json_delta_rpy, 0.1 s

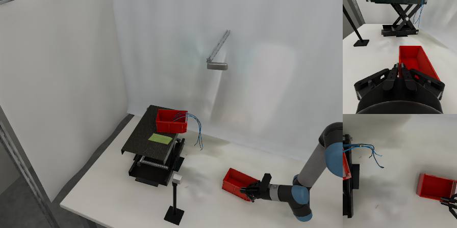R 602 98 76, 82 -16 -54, -17 -98 3, 7. Camera 628 969 1218, 31 -72 -63, -92 -39 -1

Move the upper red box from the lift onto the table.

{"arm": {"position": {"x": 0.8, "y": 0.3, "z": -0.9}, "rotation": {"roll": 0.1, "pitch": 0.1, "yaw": 0.0}, "grip": 0.04}}
